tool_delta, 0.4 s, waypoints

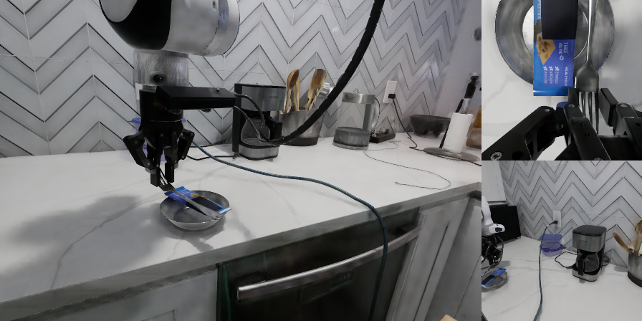R -140 188 452, -4 100 0, -63 -3 -78, 23. Camera 269, 2 31 95, 100 -5 0

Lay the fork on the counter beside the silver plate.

R443561513503503534477
